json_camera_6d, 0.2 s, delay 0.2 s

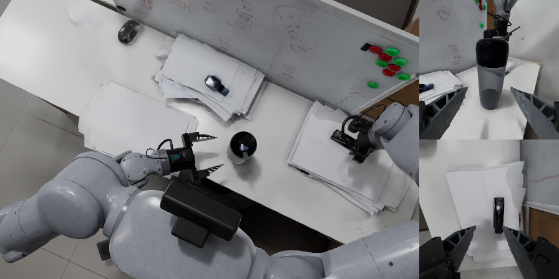R 435 16 1017, 0 17 99, 55 -82 14, 50. L 22 38 1035, 93 -20 31, 25 95 -17, 81. Camera 1148, 0 -16 -99
{"right": {"position": [0.435, 0.016, 1.017], "rotation": [-0.836, -0.540, 0.095, 0.549, -0.824, 0.140], "gripper": 0.050}, "left": {"position": [0.022, 0.038, 1.035], "rotation": [0.263, -0.233, -0.936, 0.255, 0.953, -0.165], "gripper": 0.081}}

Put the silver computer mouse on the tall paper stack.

{"right": {"position": [0.435, 0.017, 1.017], "rotation": [-0.834, -0.543, 0.096, 0.551, -0.823, 0.139], "gripper": 0.051}, "left": {"position": [-0.028, 0.016, 1.037], "rotation": [0.320, -0.283, -0.904, 0.306, 0.934, -0.184], "gripper": 0.083}}
